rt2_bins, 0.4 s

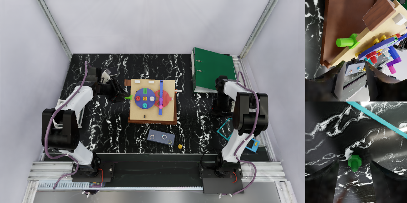R 309 -332 27, -8 -24 -97, -96 29 0, 56. L 343 164 142, 39 -60 -69, 22 -67 71, 37. Camera -178 10 968, 51 1 -86, 0 -100 -1

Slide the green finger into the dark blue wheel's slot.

0 128 128 129 128 128 128 89 128 128 128 128 128 128 145
